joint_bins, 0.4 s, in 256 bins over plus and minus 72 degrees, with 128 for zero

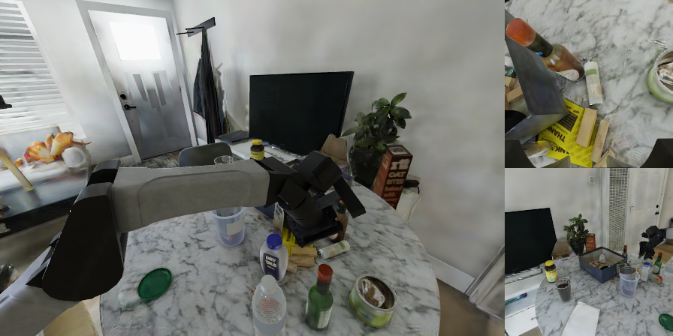R joints -25 148 138 -44 -7 23, 566 -218 133, 58 -14 -80, -60 -73 -32, 40. Camera 224 -354 511, 67 59 -45, 64 -77 -5

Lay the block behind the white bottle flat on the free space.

128 127 126 130 128 128 138
